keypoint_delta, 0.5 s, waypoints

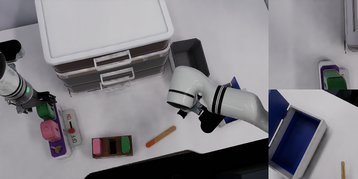R 183 913 203, 24 97 10, -64 23 -73, 7. L -266 791 181, 0 100 0, 96 0 27, 56. Camera 978, 0 96 28, 100 0 0

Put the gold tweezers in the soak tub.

R589489504557470504558478532 L500500500504500501496500499
